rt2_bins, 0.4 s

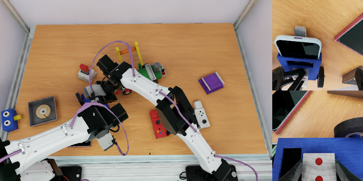R 296 166 55, -35 64 -69, 88 47 0, 36. L 193 148 88, 32 21 -92, -56 83 0, 92. Camera 0 -3 863, 40 -1 -92, -1 -100 1

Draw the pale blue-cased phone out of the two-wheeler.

0 128 128 128 128 128 128 198 132 121 122 129 129 122 0
